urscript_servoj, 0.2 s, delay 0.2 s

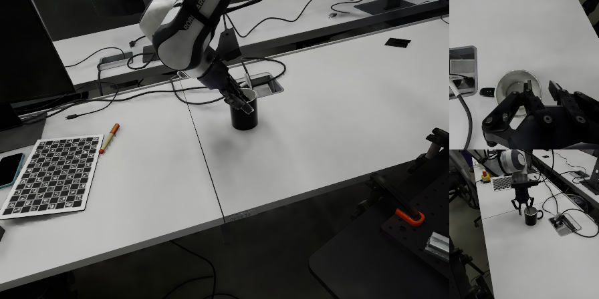R joints 14 55 4 -79 -27 103 -29, 596 78 88, -31 -51 -80, -87 50 2, 38. Camera 40 468 542, 66 -35 -67, -56 -82 -12
servoj([0.2383, 0.9655, 0.0744, -1.3818, -0.4796, 1.7991, -0.5007])
rq_move(143)

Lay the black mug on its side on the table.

servoj([0.2430, 0.9785, 0.0642, -1.3738, -0.4881, 1.8308, -0.4950])
rq_move(164)
